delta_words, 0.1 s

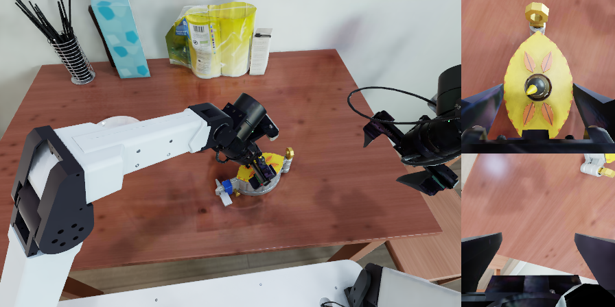R 306 431 299, -6 94 33, -64 -29 71, 87. L 70 540 363, 45 86 22, 43 0 -90, 77. Camera 623, 0 80 60, 100 0 0

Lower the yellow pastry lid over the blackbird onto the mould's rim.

R right 0 open 1 L left 1 down 7 away 1 tipaway 0 close 2
